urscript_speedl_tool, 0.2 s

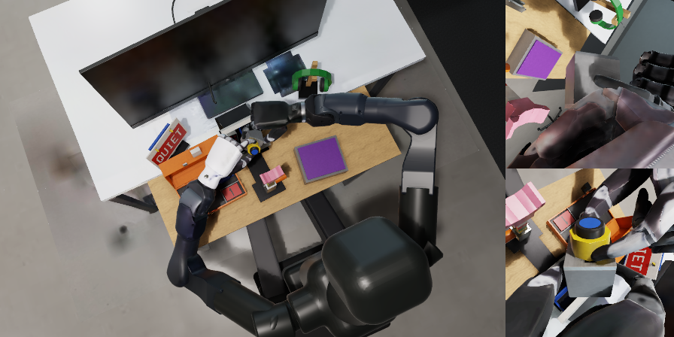R -2 1150 312, -48 81 -33, -88 -44 19, 45, tips 17 87 173, 17 147 187, 0 92 117, -19 97 120, -36 104 117. L 0 1130 283, 78 47 41, 13 -77 63, 32, tips -3 92 164, -3 144 176, 10 97 113, 24 100 112, 41 104 109. Camera 1456, 0 98 20, 100 0 0

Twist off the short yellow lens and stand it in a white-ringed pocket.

speedl(in_tool([0.007, 0.006, -0.002, -0.62, 0.01, 0.24]), a=5) # right
rq_move(255) # right
set_thumb([0.000, 0.000, 0.000]) # right
set_index([0.000, 0.000, 0.000]) # right
set_middle([0.000, 0.000, 0.000]) # right
set_ring([0.000, 0.000, 0.000]) # right
set_little([0.000, 0.000, 0.000]) # right
speedl(in_tool([-0.001, -0.003, -0.007, -0.57, 0.00, -0.32]), a=5) # left
rq_move(255) # left
set_thumb([0.000, 0.000, 0.000]) # left
set_index([0.000, 0.000, 0.000]) # left
set_middle([0.000, 0.000, 0.000]) # left
set_ring([0.000, 0.000, 0.000]) # left
set_little([0.000, 0.000, 0.000]) # left
